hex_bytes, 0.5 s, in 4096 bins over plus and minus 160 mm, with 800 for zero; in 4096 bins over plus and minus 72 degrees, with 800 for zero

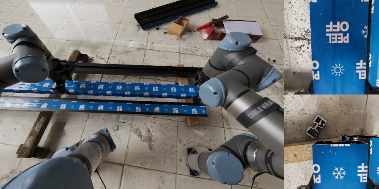R 293 571 266, -1 99 -11, -3 -11 -99, 71. L -391 561 289, -1 99 -11, -3 -11 -99, 71. Camera 774, 0 91 41, 100 0 0

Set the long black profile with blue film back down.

80171ABBD7E9806800A567FE718BBB7F48067FEA66
